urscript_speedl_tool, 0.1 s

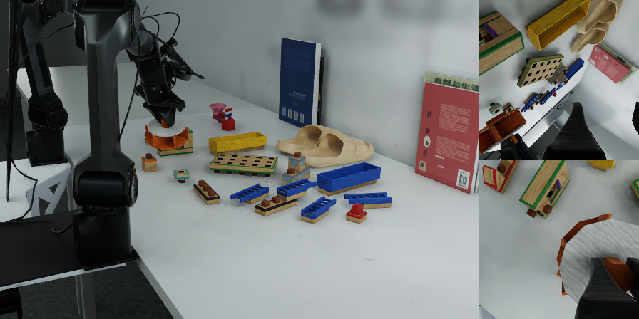R -173 313 1295, 15 86 49, 82 16 -54, 24. L -169 237 1515, 79 51 -35, 61 -71 35, 49. Camera 451, 0 30 95, 100 -1 0

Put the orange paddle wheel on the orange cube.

speedl(in_tool([0.019, -0.097, -0.004, -0.08, -0.35, -0.48]), a=5) # right
rq_move(255) # right
speedl(in_tool([0.000, 0.000, 0.000, 0.00, 0.00, 0.00]), a=5) # left
rq_move(127) # left
